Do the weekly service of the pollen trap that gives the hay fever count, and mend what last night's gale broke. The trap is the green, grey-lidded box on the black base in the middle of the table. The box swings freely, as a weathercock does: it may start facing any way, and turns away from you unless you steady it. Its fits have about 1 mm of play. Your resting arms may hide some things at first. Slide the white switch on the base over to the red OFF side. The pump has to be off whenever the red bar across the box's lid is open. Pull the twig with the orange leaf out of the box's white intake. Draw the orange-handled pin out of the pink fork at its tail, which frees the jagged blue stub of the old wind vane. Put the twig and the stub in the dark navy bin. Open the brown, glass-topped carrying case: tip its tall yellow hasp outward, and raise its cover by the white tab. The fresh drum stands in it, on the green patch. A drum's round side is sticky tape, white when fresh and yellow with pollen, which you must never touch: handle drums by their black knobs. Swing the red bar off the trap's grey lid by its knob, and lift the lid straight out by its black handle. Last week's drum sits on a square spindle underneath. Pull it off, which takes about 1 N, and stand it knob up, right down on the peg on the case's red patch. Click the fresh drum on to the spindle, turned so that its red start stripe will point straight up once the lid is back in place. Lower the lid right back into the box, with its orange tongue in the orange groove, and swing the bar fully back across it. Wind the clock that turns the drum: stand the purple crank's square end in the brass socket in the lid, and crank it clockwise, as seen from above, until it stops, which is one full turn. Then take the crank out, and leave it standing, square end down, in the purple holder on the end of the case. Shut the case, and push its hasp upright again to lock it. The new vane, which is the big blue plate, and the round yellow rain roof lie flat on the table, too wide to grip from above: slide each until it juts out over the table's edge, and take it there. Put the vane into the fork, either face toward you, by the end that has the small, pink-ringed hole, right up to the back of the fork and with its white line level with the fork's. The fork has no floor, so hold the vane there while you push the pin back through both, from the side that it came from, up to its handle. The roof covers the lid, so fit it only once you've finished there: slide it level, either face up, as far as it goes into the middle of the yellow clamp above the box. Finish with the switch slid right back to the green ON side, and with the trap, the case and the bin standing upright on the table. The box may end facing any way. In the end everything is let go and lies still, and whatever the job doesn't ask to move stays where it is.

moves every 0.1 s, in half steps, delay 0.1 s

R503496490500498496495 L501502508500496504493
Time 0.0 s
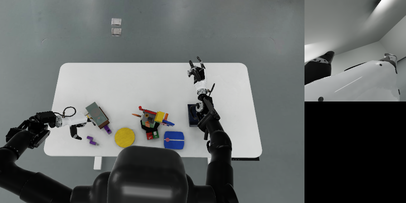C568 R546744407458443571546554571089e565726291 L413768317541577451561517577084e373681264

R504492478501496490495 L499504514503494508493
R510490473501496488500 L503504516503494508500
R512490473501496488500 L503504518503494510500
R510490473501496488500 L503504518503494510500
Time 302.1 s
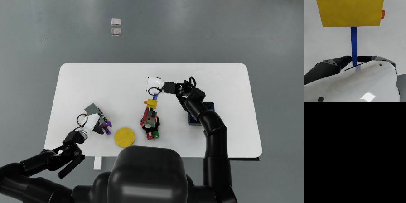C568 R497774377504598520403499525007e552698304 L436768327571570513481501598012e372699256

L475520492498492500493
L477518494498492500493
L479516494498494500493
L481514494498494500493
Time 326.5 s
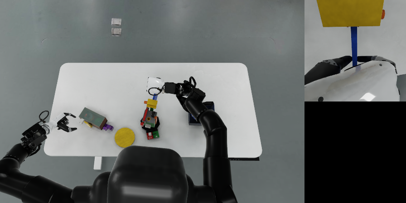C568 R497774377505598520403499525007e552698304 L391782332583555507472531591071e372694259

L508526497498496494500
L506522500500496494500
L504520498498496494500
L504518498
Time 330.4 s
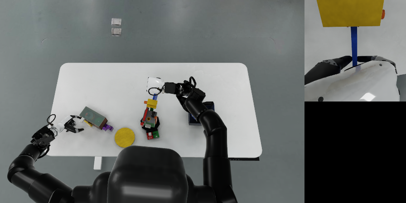C568 R497774377505598520403499525007e552698304 L396795335588546511470536588071e377707264

L505498512500504500500
L505498512
L507498513502504500500
L507498511
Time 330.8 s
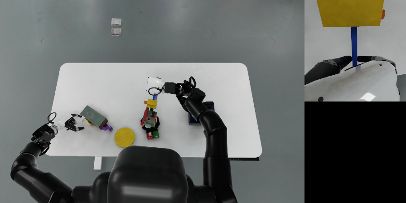C568 R497774377505598520403499525007e552698304 L396795337588546509472536589071e379709266

L507498509
L504498506
L504498506500504500500
L505498508
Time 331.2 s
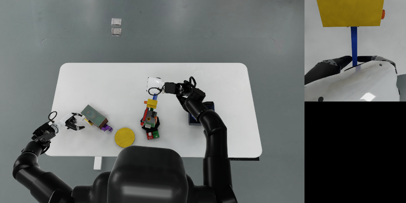C568 R497774377505598520403499525007e552698304 L397795338588546509473536589071e380709267

L505498510
L505498508
L505498508500504500500
L505498508
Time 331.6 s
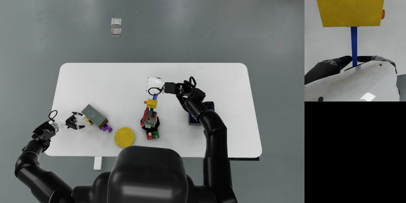C568 R497774377505598520403499525007e552698304 L397795339588546507474536590071e381710268

L507498507
L507498507
L507498507
L507498507502504500500
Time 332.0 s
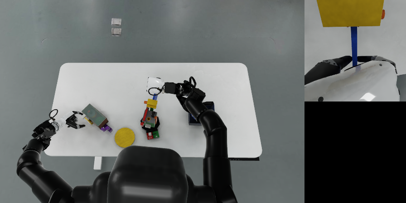C568 R497774377505598520403499525007e552698304 L398795340588546507474536590071e382711269

L505498508
L504498506
L504498504
hold
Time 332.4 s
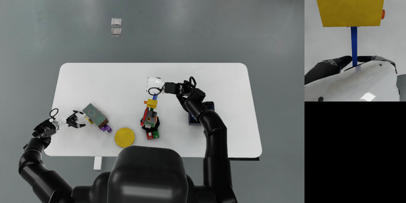C568 R497774377505598520403499525007e552698304 L398794341589546506476536590072e383711270

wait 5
L502500504
L502500506
L502500506500502500500
L502500506
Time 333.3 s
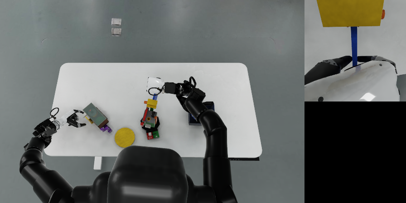C568 R497774377505598520403499525007e552698304 L399794342589546505476535591072e383712271

L502500506500502500500
L502500506
L502500506500502500500
L502500504
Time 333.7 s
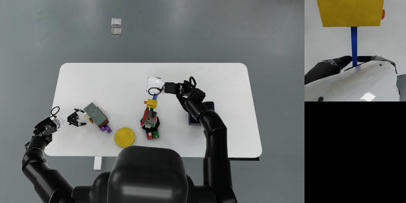C568 R497774377505598520403499525007e552698304 L399794343589546504478535591072e385712272

L502500504500502500500
L500502506
L502502506
L502500506500502500500
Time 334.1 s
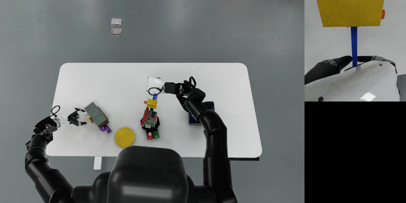C568 R497774377505598520403499525007e552698304 L400794344589546503479535591072e386713273

L502500504
hold
hold
hold
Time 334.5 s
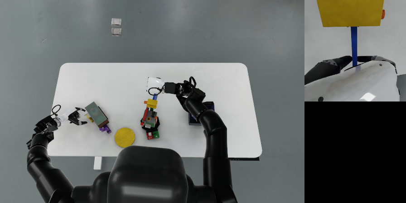C568 R497774377505598520403499525007e552698304 L400794345589546502480535591072e387714274

hold
L492492495
L485484487
L477480486
L475478488
L485476491502504504500
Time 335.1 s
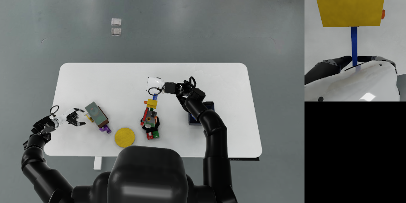C568 R497774377505598520403499525007e552698304 L399792343589546501481535591072e384711272

L496472494504508506500
L502470498506508505500
L502468496506508503500
L502472496504508504500
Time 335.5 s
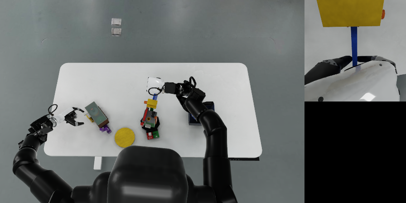C568 R497774377505598520403499525007e552698304 L399786342588548498484532593072e380705270

L506472498506510505500
L508474499509512507500
L510474499509512507500
L510472499506512505500
